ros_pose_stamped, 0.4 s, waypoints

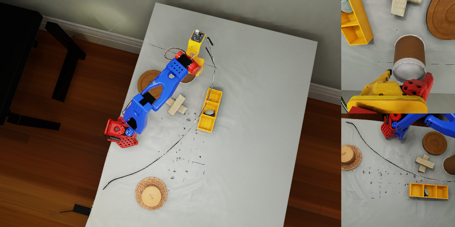R 137 258 93, 17 31 -94, -98 16 -12, 67. Camera 136 -7 800, -4 13 -99, 97 26 0
pose: {position: {x: 0.1373, y: 0.2580, z: 0.0930}, orientation: {x: -0.643, y: 0.744, z: 0.063, w: 0.169}}
gripper: {position: 0.0665}

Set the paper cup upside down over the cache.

pose: {position: {x: 0.1366, y: 0.2574, z: 0.0917}, orientation: {x: -0.644, y: 0.744, z: 0.062, w: 0.166}}
gripper: {position: 0.0610}
